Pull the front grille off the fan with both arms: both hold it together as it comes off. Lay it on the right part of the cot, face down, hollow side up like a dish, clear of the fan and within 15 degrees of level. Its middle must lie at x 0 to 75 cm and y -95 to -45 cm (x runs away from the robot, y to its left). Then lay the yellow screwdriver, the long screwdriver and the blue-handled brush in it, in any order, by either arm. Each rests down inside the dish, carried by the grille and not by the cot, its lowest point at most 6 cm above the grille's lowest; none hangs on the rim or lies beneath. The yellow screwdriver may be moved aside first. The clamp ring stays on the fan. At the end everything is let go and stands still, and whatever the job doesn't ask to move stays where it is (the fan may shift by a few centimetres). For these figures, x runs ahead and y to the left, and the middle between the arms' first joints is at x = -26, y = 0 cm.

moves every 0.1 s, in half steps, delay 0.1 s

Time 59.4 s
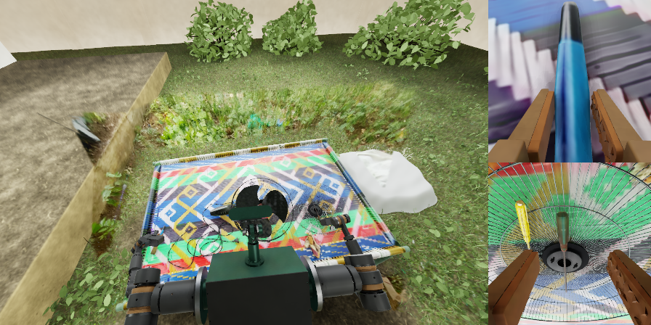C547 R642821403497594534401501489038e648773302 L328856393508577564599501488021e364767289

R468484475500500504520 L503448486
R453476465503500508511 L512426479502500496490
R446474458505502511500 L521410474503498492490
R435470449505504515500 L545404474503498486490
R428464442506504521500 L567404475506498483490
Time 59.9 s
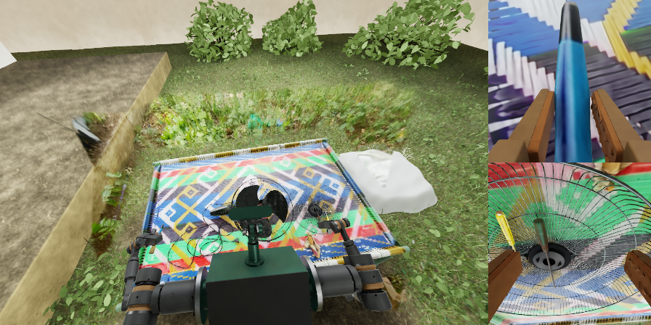C547 R632816395492593536401495491058e645775295 L333838389511575565599495489021e364768277

R422462438507504525500 L590418481506496477490
R422462436507506527500 L608436485507496473490
R420462437507506531500e443512428 L616446490507496471490
R420462437507506533500e435508425 L619448492505494466490
R414464441506506537500 L621450494506496464490
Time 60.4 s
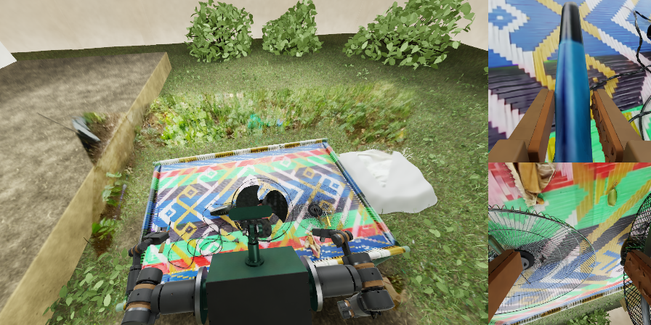C547 R611806379471586543405471494058e634777278 L358818386526567570596472492021e372773265

R413466443506506539500 L621450494506498462490
R411470447504506539500 L621452492504498460490
R407474448504504541500 L623456493502498458490
R402476456502502540500 L623462493501498456490
R402480460500504540500e416478441 L625462493501500456490
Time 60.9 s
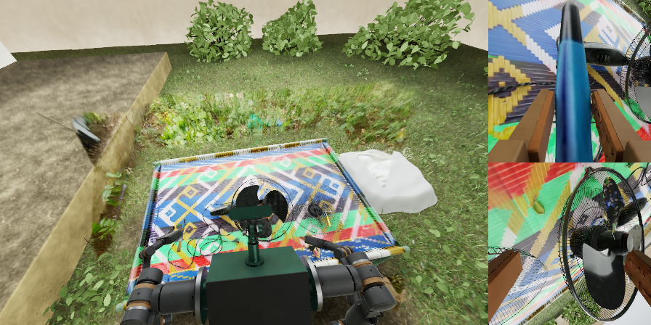C547 R587797365445568549421439496058e618775258 L390805384545551573579439493021e387778260

R399482465502502542500e413476447 L628466491500502458490
R397486467500502542500 L628470491498504458490
R396492475498500540500 L628476491496504457490
R396494479498498540500 L629478493496504457490
R395498485496498540500 L632482491496506459490
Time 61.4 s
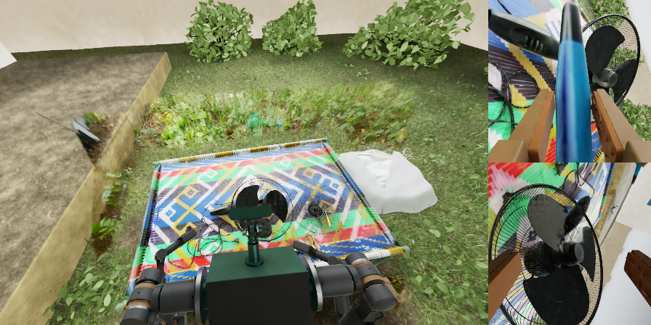C547 R557792357422539549453412496058e597769246 L428797382565527571546412492021e406781258

R393502489496498538500 L630486491494508461490e559502496
R392504493497496534500 L630490491494508465490e557500498
R392504493497494532500 L630494489493508467490
R392504493497494530500 L626496489495508471490
R392502495497496528500 L620496490495508475490
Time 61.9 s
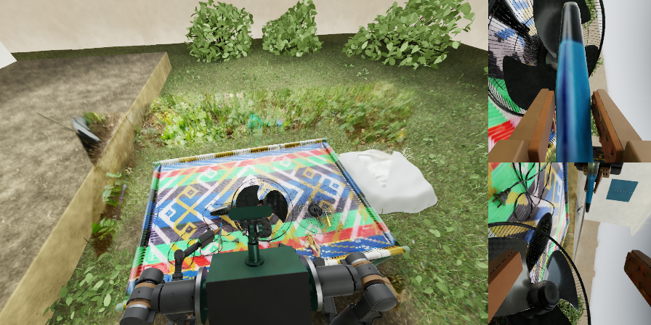C547 R528793354412514545483401498058e585766247 L462794379576509565516401495021e422781257

R398502499498496522500 L607496493496508479490
R401502502498494520500 L595496494498506484490
R411500509499496514500 L581496494497504488490
R418500514499498508500 L571496495497504490490
R428498517 L555498498499502494490
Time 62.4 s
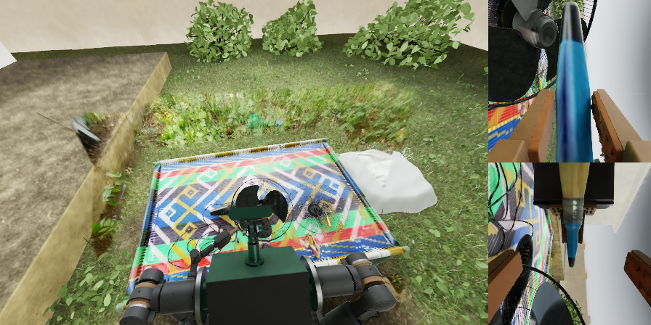C547 R503794355409501542499400499058e575766253 L486794378580499560501400497021e434779258

R438500520 L542498498
R448498521 L522500498
R456498520 L508500499
R466498517
R472498513
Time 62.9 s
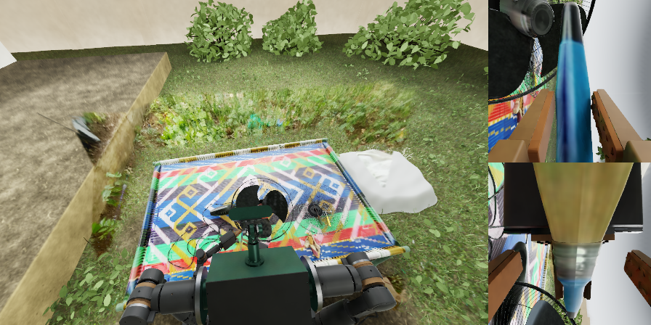C547 R490794360409500542499400499058e569765258 L492793377580499560500400497021e438778259

R483498506
R494498501
hold
hold
R500500500500500500460
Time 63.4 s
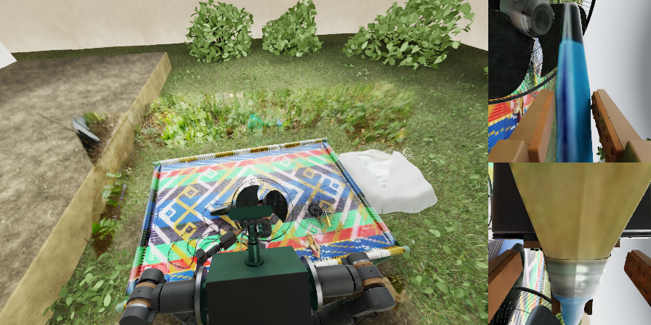C547 R488794361409500542499400499058e567765260 L492793377580499560500400497021e438778259

R500500500500500500460
R500500500500500500460
R500500500500500500463
R500500500500500500473
R500500500500500500474
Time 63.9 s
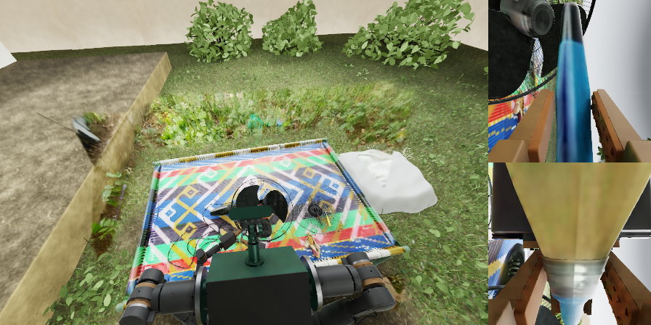C547 R488794361409500542499400499027e567765260 L492794377580499560501400497021e438778259

R500500500500500500474
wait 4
L500498500500500500530
L500500500500500500530
L500500500500500500524
L500500500500500500513
hold
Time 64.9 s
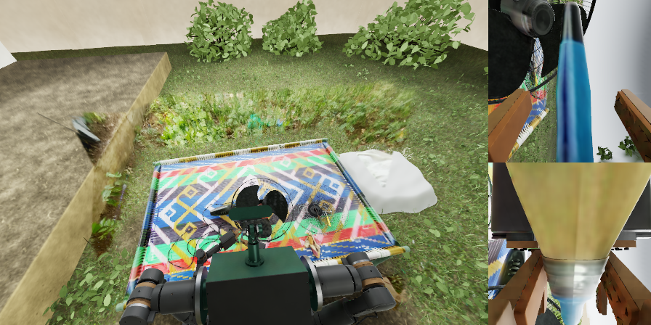C547 R488794361409500542499400499027e568765260 L492794377580499560500400497049e438778258

hold
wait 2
R526492497 L477500494
R555484494 L453500485
R581478490501502494490 L432502479
R596476488501504488490 L420502476
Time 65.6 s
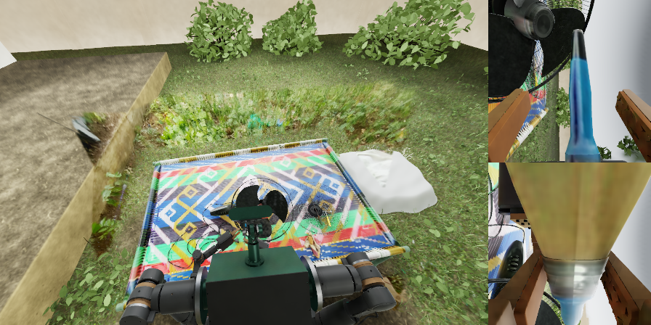C547 R498790360409501542498400499027e571766256 L483793375580498560500400497049e433779256

R612478487502504482490 L412504477
R624480489504504476490 L408502480
R632480489505506470490 L413502483
R630482489505506468490 L421504486
R630482491505504466490 L433504489
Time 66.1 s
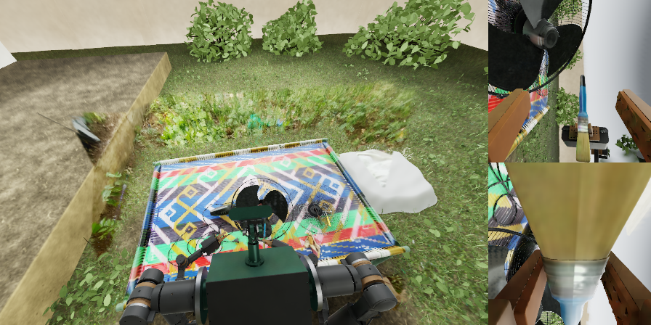C547 R530785357414520546475403496027e583766248 L461794369580498560500400498049e420780252

R631484493504504462490 L441502492
R632488504504504460490 L452500493
R632492512504502458490 L462502496
R628500525505500456490 L480502498
R627508537505498454490e585544571 L494500499
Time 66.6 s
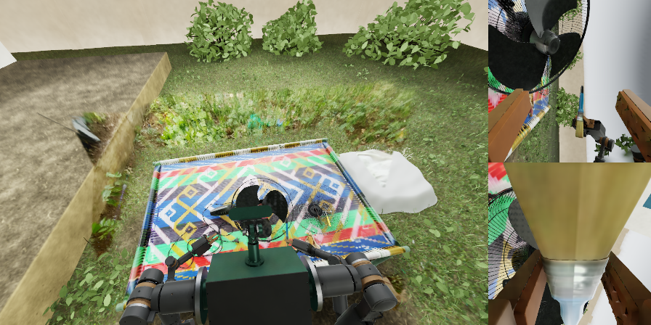C547 R561784357426547548445417495027e599771250 L450794368580499560500400498049e413780251

R621518553503496454490e589542592
R616524564503496456490
R607532575501496456490
R600538583499494456490
R589542592498492458490
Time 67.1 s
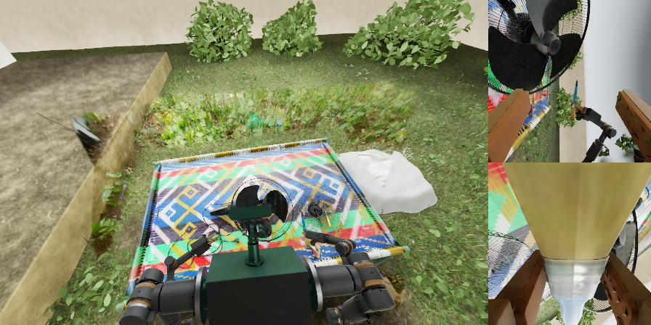C547 R595792375452575546414450491027e624779276 L450794368580499560500400498049e413780251

R585546595496492457490
R581550593494492461490
R579552593494492463490
R571566588494492465490
R564576585493492469490
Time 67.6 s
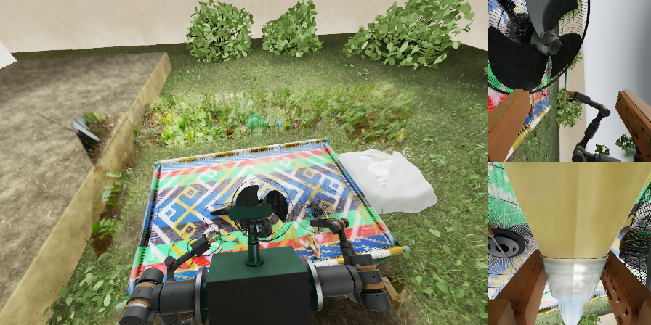C547 R614805397476589539403480486027e636778300 L450794368580499560500400498049e413780251

R553590574493494473490
R541598567494494477490
R525600551494494483490
R516598540495498489490
R507588529e472504521
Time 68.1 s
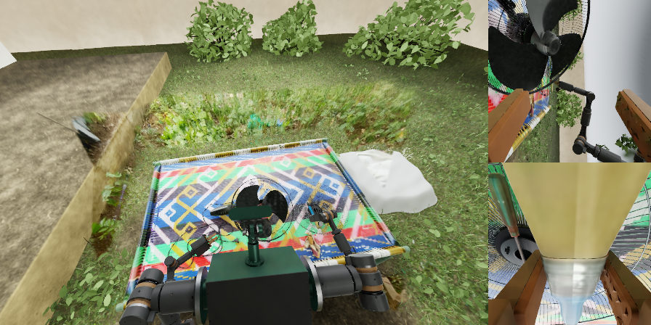C547 R626832415494594534402500481027e637775314 L450794368580499560500400498049e413780251

R502580522e472504517
R498566518
R499554512
R497540508
R497530506
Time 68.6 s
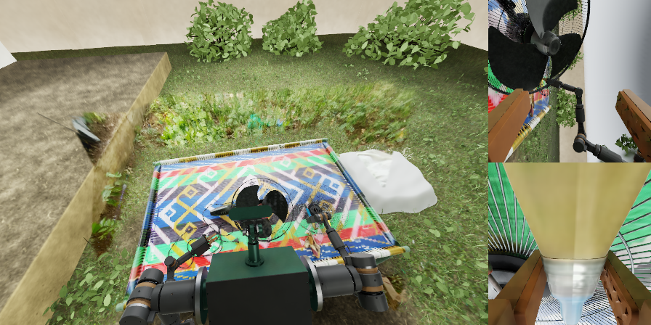C547 R626847419494594533402501481027e632776318 L450794368580499560500400498049e413780251

R500514504
R500504500
hold
hold
R500500500500500500520
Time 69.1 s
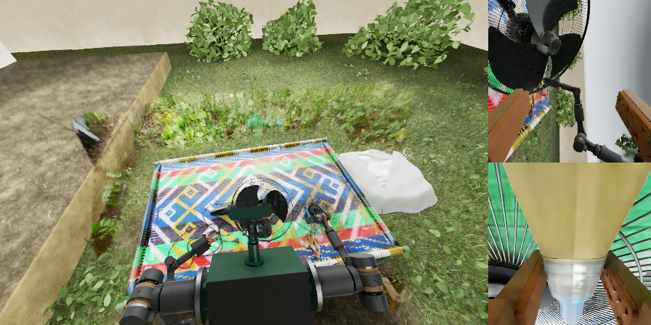C547 R626850420494594533402501481027e631776319 L450794368580499560500400498049e413780251

R502500500500500500520
R500500500500500500516
hold
hold
hold
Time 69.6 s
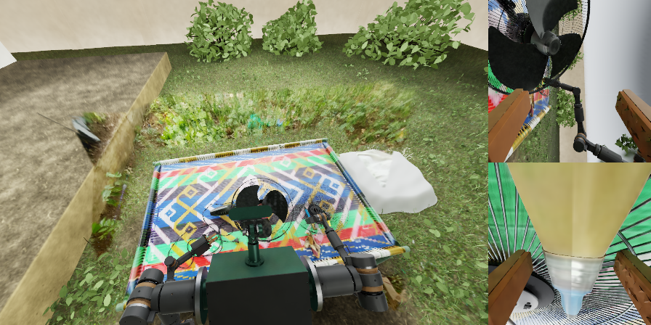C547 R626850420494594533402501481046e632776318 L450794368580499560500400498049e413780251

hold
R503480494
R503458486
R504440480
R505432474
R503424470
R502420464
